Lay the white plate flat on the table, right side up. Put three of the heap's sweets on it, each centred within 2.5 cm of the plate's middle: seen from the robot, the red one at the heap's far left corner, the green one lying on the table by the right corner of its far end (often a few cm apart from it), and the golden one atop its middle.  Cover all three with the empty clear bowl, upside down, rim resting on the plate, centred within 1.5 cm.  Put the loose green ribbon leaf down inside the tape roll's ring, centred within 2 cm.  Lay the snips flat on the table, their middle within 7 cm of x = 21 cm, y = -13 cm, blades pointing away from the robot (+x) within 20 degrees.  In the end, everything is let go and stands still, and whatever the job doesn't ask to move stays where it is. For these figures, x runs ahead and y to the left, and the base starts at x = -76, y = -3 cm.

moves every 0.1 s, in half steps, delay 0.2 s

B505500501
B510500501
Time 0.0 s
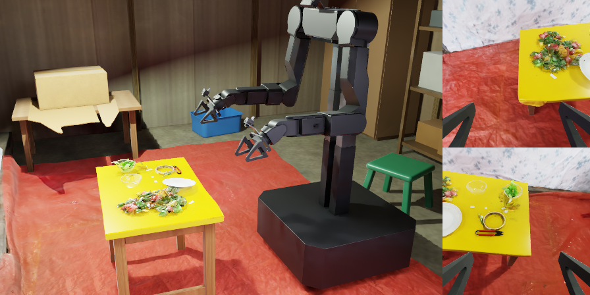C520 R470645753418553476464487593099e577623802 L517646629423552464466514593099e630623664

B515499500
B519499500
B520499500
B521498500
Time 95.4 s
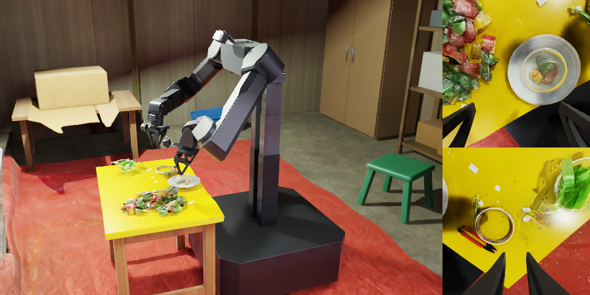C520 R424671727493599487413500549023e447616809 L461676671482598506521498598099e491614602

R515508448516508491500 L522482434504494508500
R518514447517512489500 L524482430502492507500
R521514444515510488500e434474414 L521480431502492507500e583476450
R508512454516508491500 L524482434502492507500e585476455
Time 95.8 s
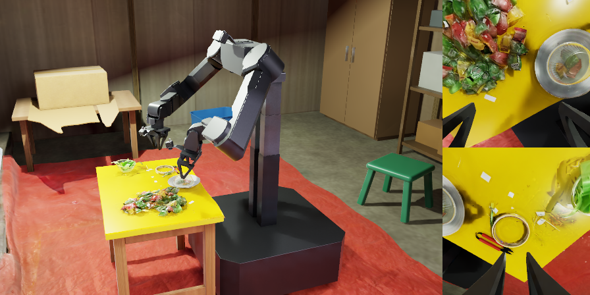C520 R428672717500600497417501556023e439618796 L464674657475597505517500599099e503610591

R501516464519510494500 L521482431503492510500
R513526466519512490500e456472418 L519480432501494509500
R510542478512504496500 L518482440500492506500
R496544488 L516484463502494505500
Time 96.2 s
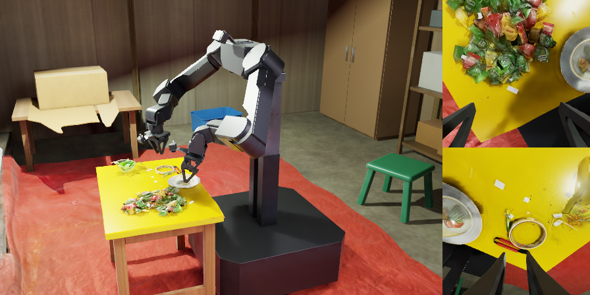C520 R432673708509599507423502563023e429614781 L467672643470595504512500599099e517604583

R500548500 L514486475
R509550505e491494479 L510488480
R512542502e484484475 L506488489
R498526506505496504500 L504492495
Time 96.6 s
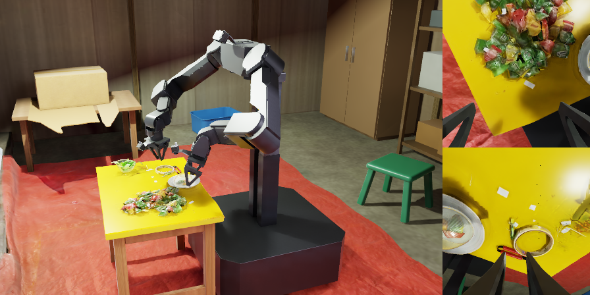C520 R432680705510599509424502565023e427613774 L469671635467595503509500600099e526599579

R485516499 L504492501
R495522502 L502492501
R501524503e486486480 L504492501
R501524503e485482477 L502492501
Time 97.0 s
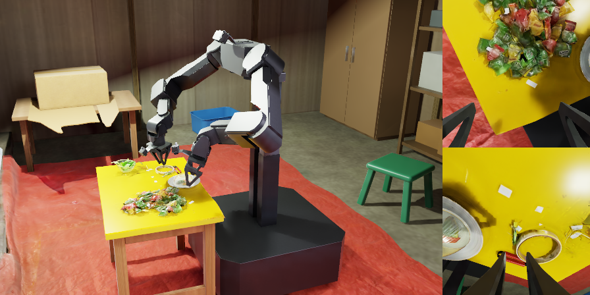C520 R433684705509599510423501564023e425611772 L469671634467595502508500600099e527598578

R492516504505498504500 L504494501
R487510500
R494510500
R496508500
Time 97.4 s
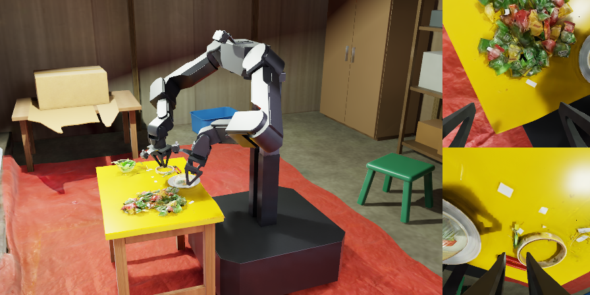C520 R434687706510599510423501564023e424610770 L470670634467594503508500600099e528598578

R498508499
R498506499
R498506499
R496504500
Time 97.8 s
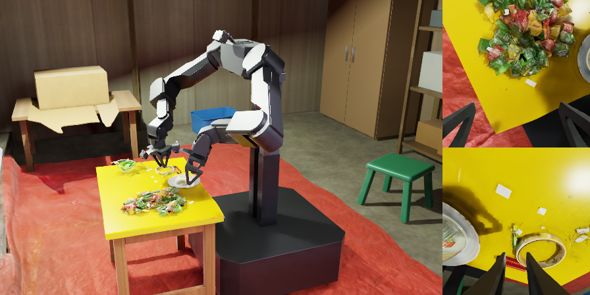C520 R434687706510599510423501564023e424610770 L470670634467594503508500600099e528598578

R494502500
R496502499
hold
hold
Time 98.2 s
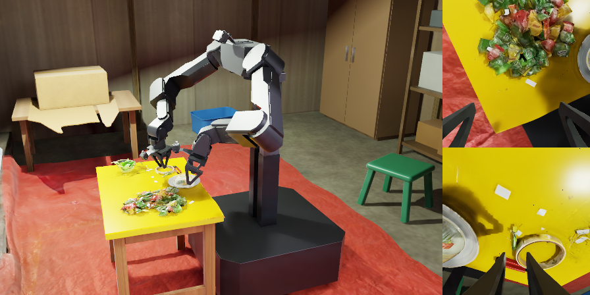C520 R434688706509599511423500564023e424610769 L470670634467594503508500600099e528598578

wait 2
R502518501
R502532501500498500500
R507528503
R511528504
R515532506501498498500e502508490
